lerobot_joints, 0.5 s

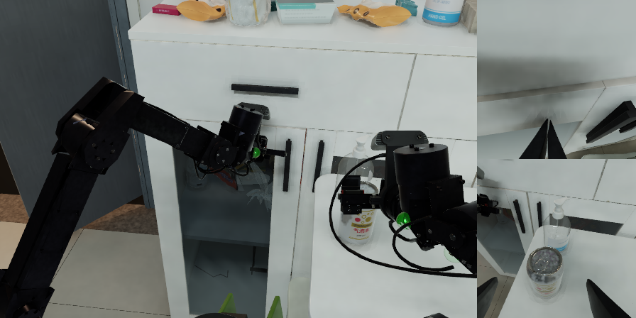R joints 30 26 31 -29 22 9, 238 -244 174, 90 10 -43, 11 -99 0, 88. L joints -40 125 86 14 -24 -10, 514 -24 68, 87 -20 -44, -23 -97 0, 2. Camera -338 -70 609, 82 9 -56, 11 -99 0
{"right_j1.pos": 30.0, "right_j2.pos": 25.8, "right_j3.pos": 30.6, "right_j4.pos": -29.0, "right_j5.pos": 21.8, "right_j6.pos": 9.2, "right_grip.pos": 100, "left_j1.pos": -40.3, "left_j2.pos": 125.4, "left_j3.pos": 86.0, "left_j4.pos": 13.8, "left_j5.pos": -23.9, "left_j6.pos": -10.0, "left_grip.pos": 2}

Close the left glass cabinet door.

{"right_j1.pos": 30.0, "right_j2.pos": 25.8, "right_j3.pos": 30.6, "right_j4.pos": -29.0, "right_j5.pos": 21.8, "right_j6.pos": 9.2, "right_grip.pos": 100, "left_j1.pos": -40.3, "left_j2.pos": 125.8, "left_j3.pos": 86.2, "left_j4.pos": 15.4, "left_j5.pos": -25.1, "left_j6.pos": -9.5, "left_grip.pos": 19}
